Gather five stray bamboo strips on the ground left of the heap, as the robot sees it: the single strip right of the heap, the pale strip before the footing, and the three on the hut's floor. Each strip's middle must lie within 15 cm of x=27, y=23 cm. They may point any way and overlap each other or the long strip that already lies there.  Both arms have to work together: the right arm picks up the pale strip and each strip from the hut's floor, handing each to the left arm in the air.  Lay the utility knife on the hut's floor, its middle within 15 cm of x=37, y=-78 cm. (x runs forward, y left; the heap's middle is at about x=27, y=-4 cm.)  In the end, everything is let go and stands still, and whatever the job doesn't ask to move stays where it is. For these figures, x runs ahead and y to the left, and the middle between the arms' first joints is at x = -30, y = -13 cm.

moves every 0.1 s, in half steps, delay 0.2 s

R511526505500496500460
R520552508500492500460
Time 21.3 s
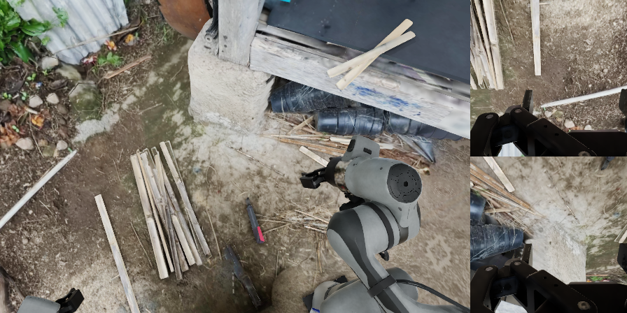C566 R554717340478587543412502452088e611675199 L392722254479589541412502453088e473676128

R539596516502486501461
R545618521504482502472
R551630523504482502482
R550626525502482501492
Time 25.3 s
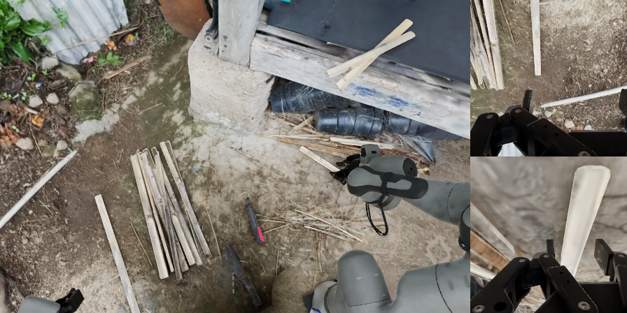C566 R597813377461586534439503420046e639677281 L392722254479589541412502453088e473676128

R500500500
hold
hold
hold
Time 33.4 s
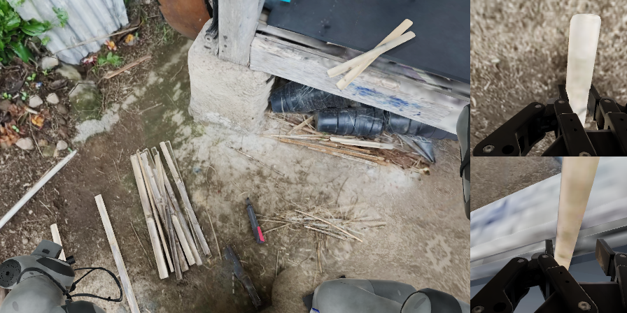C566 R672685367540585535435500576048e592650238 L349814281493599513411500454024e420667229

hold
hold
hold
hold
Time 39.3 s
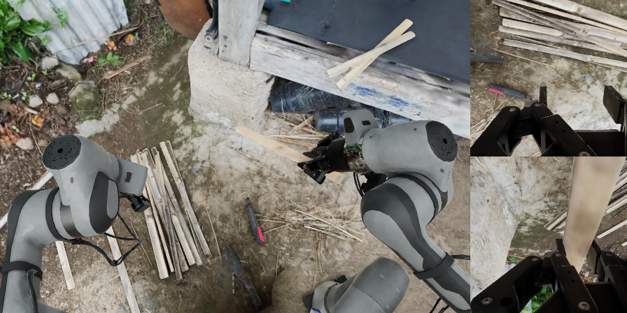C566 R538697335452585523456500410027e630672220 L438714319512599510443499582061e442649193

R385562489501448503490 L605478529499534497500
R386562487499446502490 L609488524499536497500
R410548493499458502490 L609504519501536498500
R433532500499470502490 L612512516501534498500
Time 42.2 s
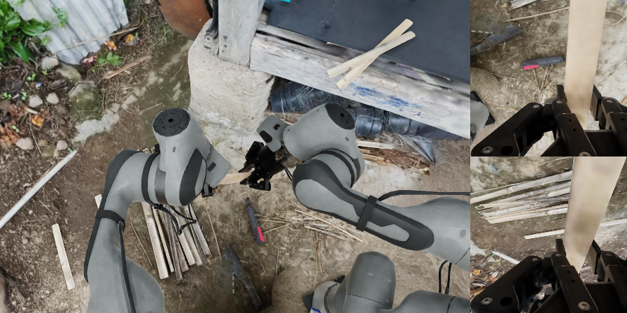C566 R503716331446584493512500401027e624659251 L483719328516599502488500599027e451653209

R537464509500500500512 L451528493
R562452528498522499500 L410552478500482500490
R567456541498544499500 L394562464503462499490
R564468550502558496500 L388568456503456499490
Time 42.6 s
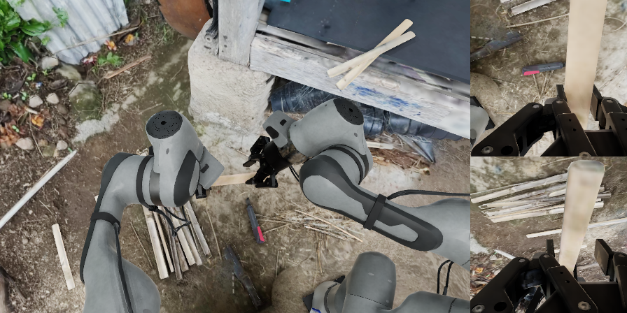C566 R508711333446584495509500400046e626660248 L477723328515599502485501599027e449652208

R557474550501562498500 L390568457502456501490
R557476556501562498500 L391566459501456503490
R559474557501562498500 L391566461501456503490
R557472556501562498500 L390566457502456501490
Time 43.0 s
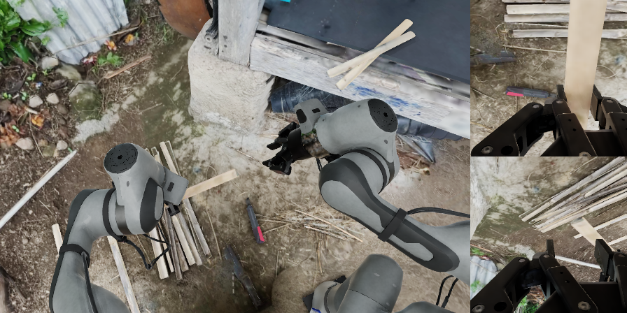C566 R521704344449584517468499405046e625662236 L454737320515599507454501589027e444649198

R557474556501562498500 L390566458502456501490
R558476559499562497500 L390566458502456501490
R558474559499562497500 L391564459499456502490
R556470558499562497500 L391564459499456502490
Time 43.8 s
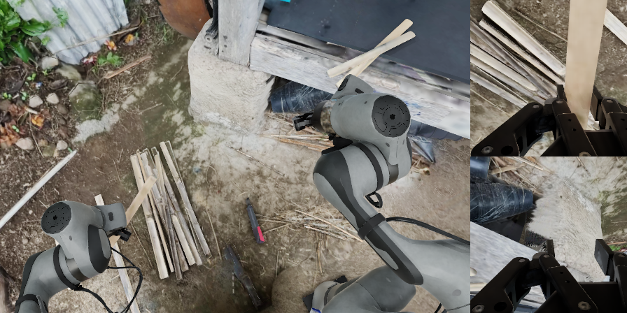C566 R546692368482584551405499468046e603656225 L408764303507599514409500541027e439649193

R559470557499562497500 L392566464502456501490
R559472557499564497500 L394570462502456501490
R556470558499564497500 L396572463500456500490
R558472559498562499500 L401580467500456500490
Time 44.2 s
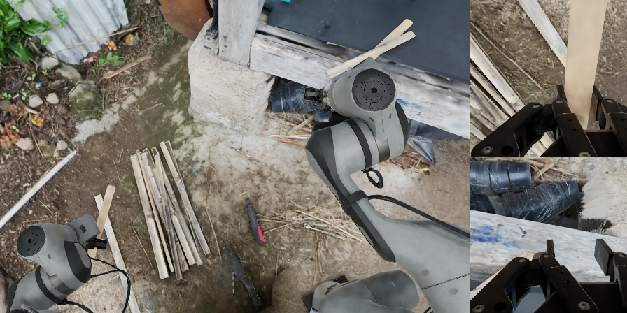C566 R559687379506585553401499514046e591651232 L385778295501599516400500508027e435651201

R557472561498562499500 L404588471499456502490
R555472560498562499500 L423602477499456502490
R554474562497562497500 L436612482500456500490
R547494565496560498500 L464592492502468501490
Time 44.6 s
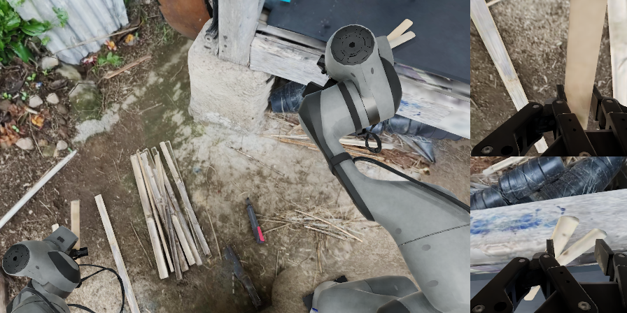C566 R571681391529585544418499557046e583649248 L365796288496599515403500474027e429657215

R542512570498560499500 L483564499502478501490
R536528560500534500500 L500528504503490499490
R535530547498508499500 L499518502
R522516516 L496514498
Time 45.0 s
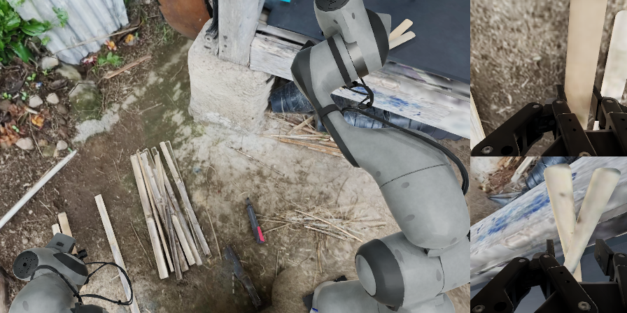C566 R581682405545585528447500585046e579650270 L359813286493599514411500454027e423665228

R506506502 L498510499
R492502499 L500504500
hold
hold
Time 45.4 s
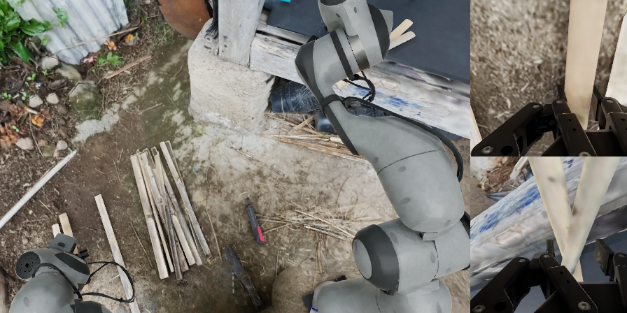C566 R585685409545585527448500586046e579651275 L359815286493599514411500454027e422667230

hold
hold
R498506504500502500500 L500500500500500500514
R497510507 L500498500500500500511
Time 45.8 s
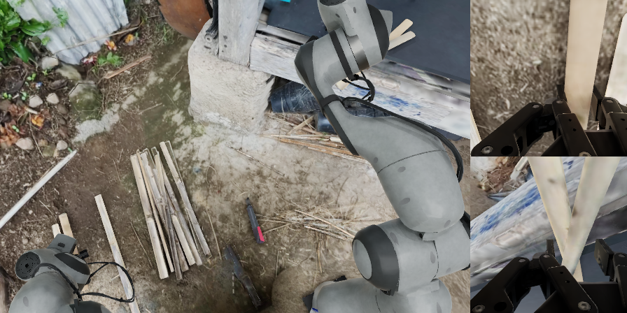C566 R585685408545585527449500586046e579651275 L358815286493599514411500454027e422667230

R496510509500504500500 L500498500500500500511
R496508509 L500496500
R496508509501504498500 L500494500
R495510507 L501494498
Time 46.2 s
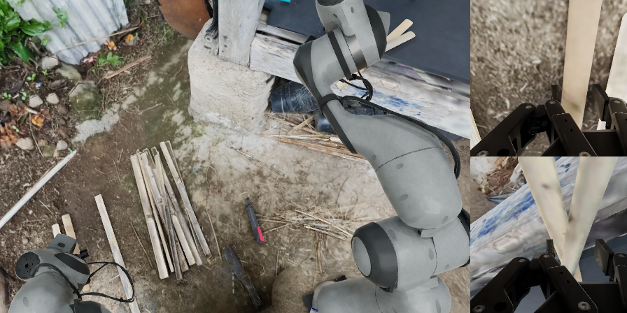C566 R584687410545585526450500587046e579651277 L358815286493599514411500454038e422667230

R496510505 L501490498
R498510504 L503486497
R501512503 L503484499
R501512503 L502484496
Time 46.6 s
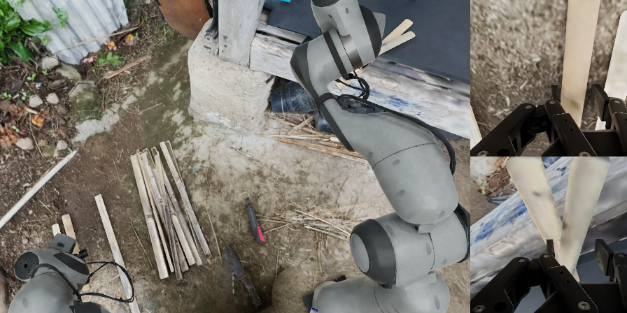C566 R583689411546585525451500587046e578652278 L358814286493599514411500454038e422666229

R502508501 L502486496
R501506498 L502486496
R501510498 L503492497
R501514498 L502498496
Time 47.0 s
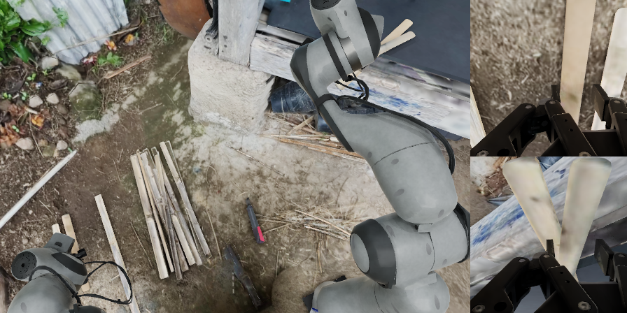C566 R584691411546585526451500587046e578652278 L358811286493599514411500454038e423665227

R500500500 L500500500
L500500500
hold
hold
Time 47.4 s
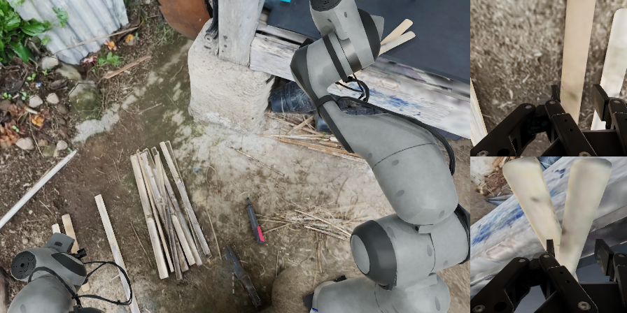C566 R584691411547585526451500587046e578652278 L358811286493599514411500454038e424664227

hold
R499500502500500500460 L502478501500500500523
R500500500500500500460 L504456502500500500523
R500500500500500500460 L525420508501510498519
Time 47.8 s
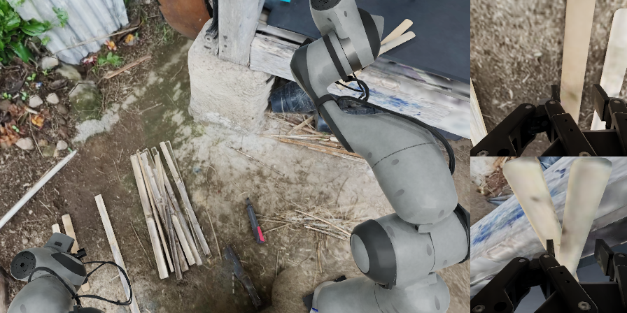C566 R584691411547585526452500587045e578652278 L358810286493599514411500454040e424663226

R500502500500500500467 L538406512500520500511
R500476500500500500475 L557406519500526500500
R500450500500500500475 L564418522500530500500
R488418476500488500475 L569424527498534499500
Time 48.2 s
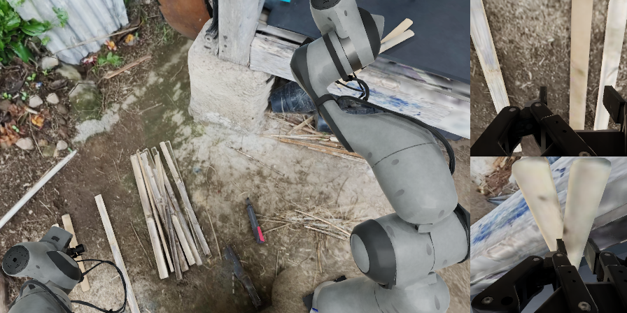C566 R584690411547585526451500587026e578652278 L364795289494599515407500463060e429657216

R477410451500476500490 L566422528500534500500
R465446418502456501490 L566420528500534500500
R463484402502442501490 L566420528500534500500
R462514398504438502490 L568422528498534499500
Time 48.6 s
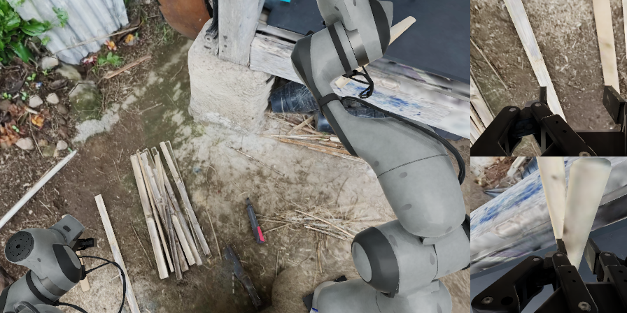C566 R580676405543585531440500580026e579651271 L378778295498599516401500487060e434651202

R464508400502438501490 L568420530498534499500
R458502404502438501490 L566420528500534500500
R458502404502438501490 L566420528500534500500
R459504401502438501490 L567422526500534500500
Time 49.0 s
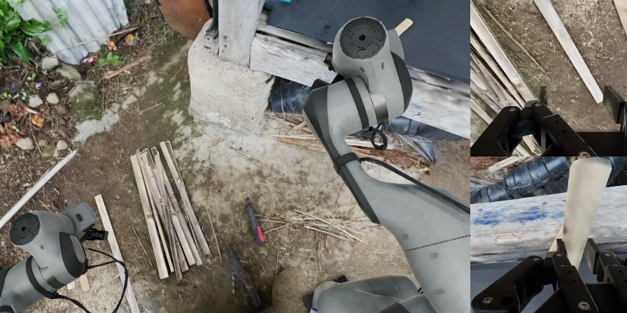C566 R571676385524585547411500546026e585649241 L392762301502599516401500513060e437649193

R457504400502438501490 L566422530500534500500
R453508405502438501490 L566420530500536500500
R447514409502438501490 L566420528499536497500
R442522415502438501490 L568420528499534497500
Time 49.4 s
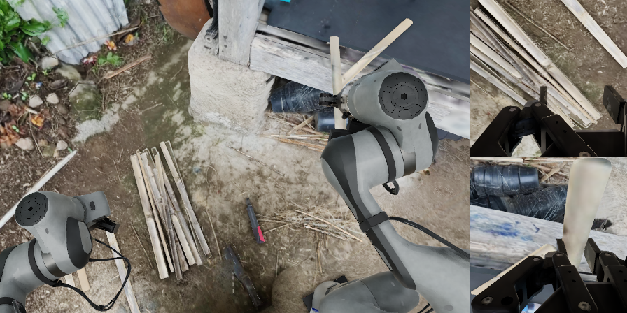C566 R561677365500585553400500501026e597656221 L406746307505599515407499537060e439648188

R438526420501438503490 L568420530499534497500
R432536430501438503490 L569420531500534500500
R427542437502438501490 L569420533500534500500
R423550451502440501490 L569422533498534499500
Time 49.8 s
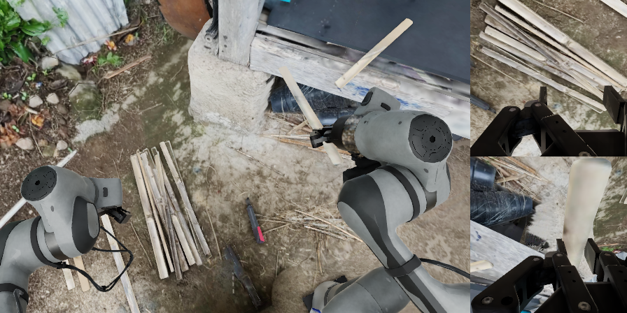C566 R548682347476585547410499456026e613665214 L420729313509599513420500560060e440648189

R422552459502440501490 L569424531499536497500
R423556472501438503490 L576432532499536497500
R420560478501438503490 L585442529501534498500
R418562488501438503490 L598460526498534499500
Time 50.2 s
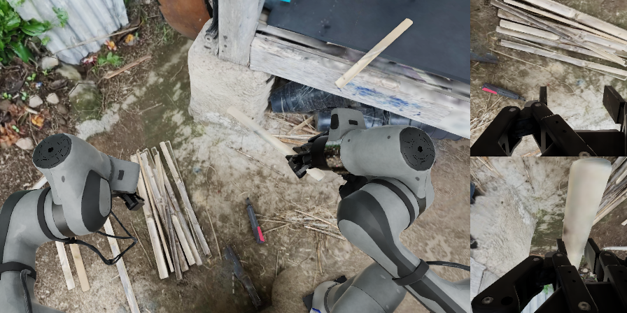C566 R532693337458585532439499421026e625668220 L434713319512599510438500578060e442649194

R418562490502438501490 L603474523498534499500
R420560490502438501490 L604492520498534499500
R421560491501440503490 L605502518501536498500
R438546494499452502490 L607510514501536498500
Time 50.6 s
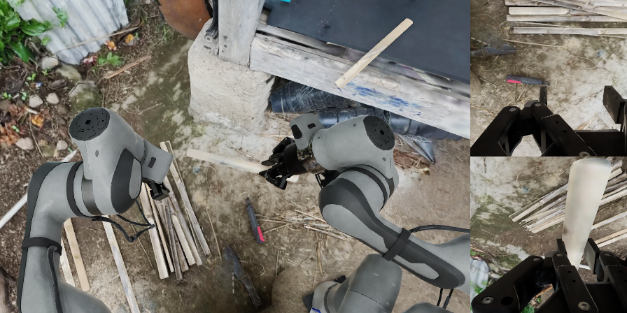C566 R515707332447584510481500402025e630665237 L454706324514599506459500591060e445650201

R453532498499464502490e470478557 L604512515501534498500
R480508500502482501490e483488521 L589538515500524500500
R497498501 L574564514500516500500
R506494502 L542562509501508498500
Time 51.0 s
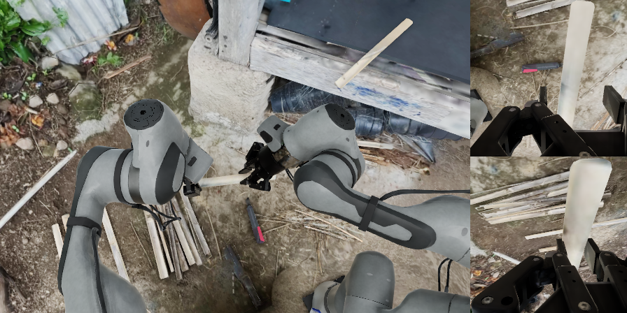C566 R503717331446584492512499401025e626660253 L476709327515599502483500598060e449652207

R504494500 L518540503
L501508498
hold
L504498500
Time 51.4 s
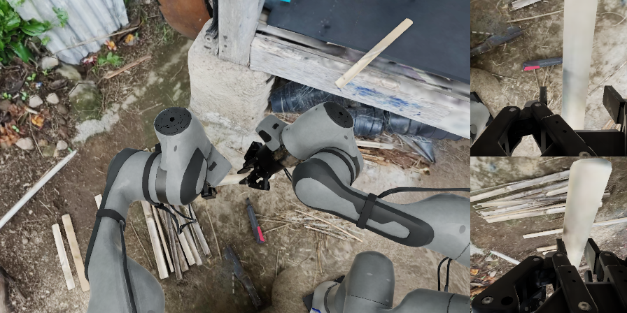C566 R503717331446584492514499401025e625660253 L483719328515599501487501599060e451653210

hold
hold
hold
hold
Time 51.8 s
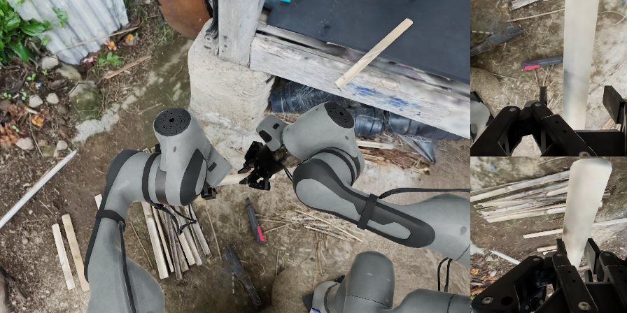C566 R503716331446584492513500401025e625660253 L483719328516599502488500599060e451653209

hold
L501500498500496500460
L500500496500492500460
L500498496500494500460
L501498498500498500460
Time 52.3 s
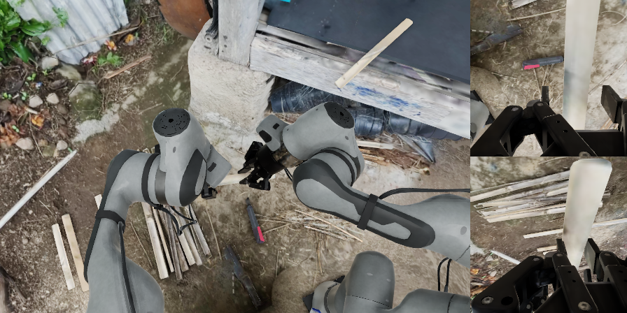C566 R503716331446584492513500401025e625660253 L483719328516599502486500599052e451653209

L500500500500498500461
L500500500500498500471
L500502500500500500476
L500500500500500500476
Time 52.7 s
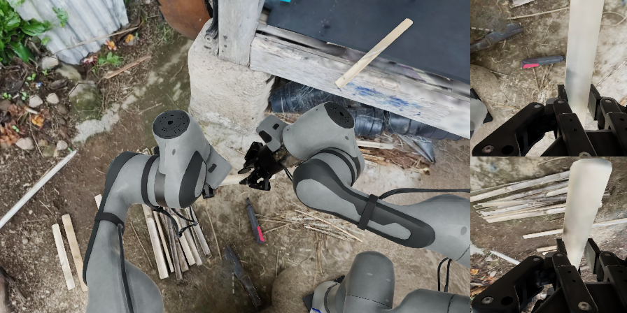C566 R503716331446584492514500401025e625660253 L484719328516599502485500599025e450652208

R499500502500502500523 L500500500500500500476
R499500502500502500523
R518482508500502500523 L478514495
R540466508500498500515 L456528492
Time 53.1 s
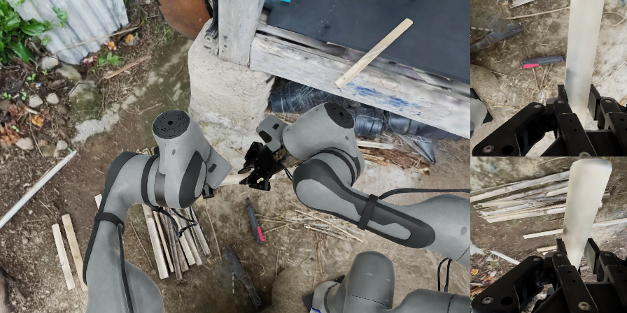C566 R503716331446584493513500401029e626660253 L483719328516599502485500599025e450652208

R563450531500522500506 L417550485500482500490
R572450550498544499500 L401562478502464501490
R572462562501558498500 L395568471502456501490
R564464564501560498500 L398568470502456501490
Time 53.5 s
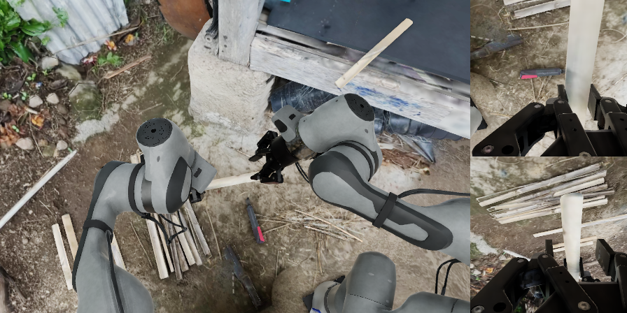C566 R512709336445584499501499400049e628662248 L472726325516599503475501597025e448651205

R565468568501562498500 L396566474502458501490
R566468566499562497500 L395566476502458501490
R566466571501562498500 L396566474502456501490
R564464570501562498500 L397566472501456503490
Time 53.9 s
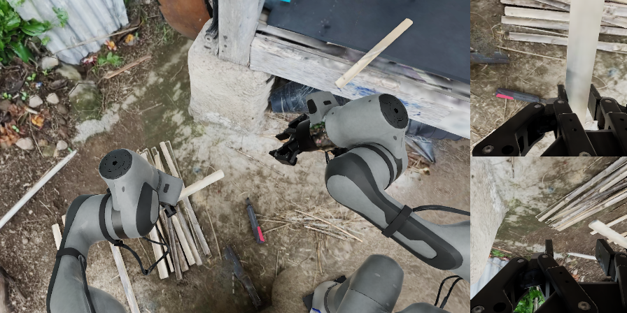C566 R526701350450584523457499410049e624661236 L450740320514599508445501583025e444649197

R564466570499562497500 L396566474501456503490
R566466571499560497500 L396566474499456502490
R565464573499562497500 L395566476500458500490
R566466571500562500500 L395568476501458503490
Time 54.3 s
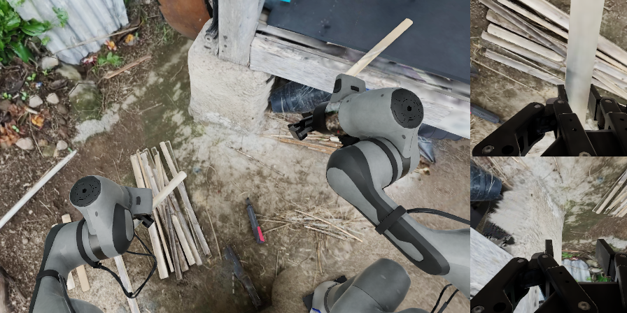C566 R541693365466584542421499438049e614658230 L428754314510599512420501560025e441649196

R567466569499562497500 L396568478502456501490
R567468569499562497500 L397566477502456501490
R566468571499562497500 L394566478500456500490
R568472572498562499500 L394568478499458502490
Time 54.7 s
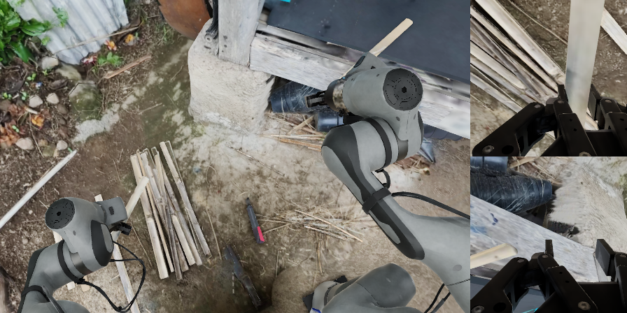C566 R555686380488584553402499480049e601653233 L406768308505599515405501531025e439650199

R572476571498562499500 L398570479499458502490
R572476571499562497500 L400574480502456501490
R573486569499562497500 L406582482502456501490
R574494568496562498500 L412588483500458500490
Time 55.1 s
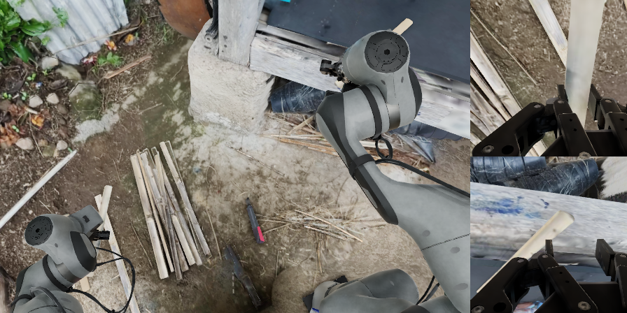C566 R570681394513584552403499525049e590649245 L385783302500599515400500498025e434653209

R576510568498558499500 L427602489499458502490
R575518570498554499500 L440610494499456502490
R560528558498530499500 L467590501501468503490
R544526546498508499500 L486560507502480501490
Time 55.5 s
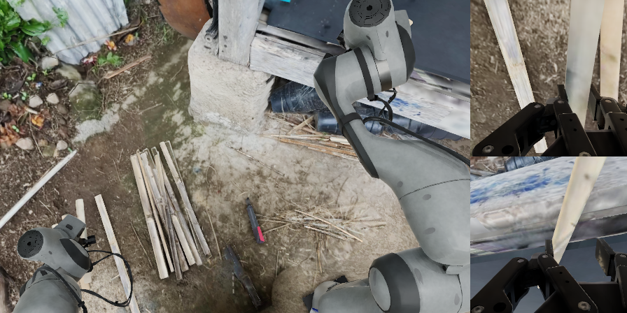C566 R587682408534585541423499564049e583649263 L368803297495599514406500466025e429661223

R518514518 L497526507503490499490
R506504502 L497518503
R494500498 L495516502
R496502498 L498510506
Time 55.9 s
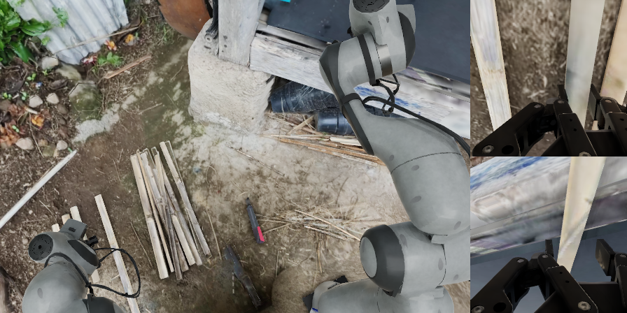C566 R595686416538584538429500571049e582650273 L365814297493599513412500453025e425668232

L498504504
L498502504
L497502503
L497500503
